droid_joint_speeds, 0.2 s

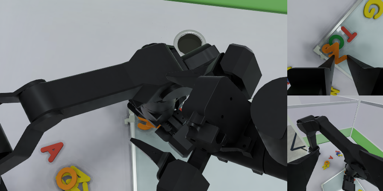R joints 1 69 86 -43 1 1, 121 28 379, 31 84 -45, 94 -35 -1, 86. L joints -4 108 79 -60 0 -17, 203 33 56, 0 -1 -100, -59 -80 0, 23. Camera -49 23 914, 33 4 -94, 13 -99 0

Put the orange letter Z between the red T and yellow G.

[0.00, 0.00, 0.00, 0.00, 0.00, 0.00, 0.00, -0.23, 0.76, 0.96, -0.18, 0.00, -0.77, 0.82]
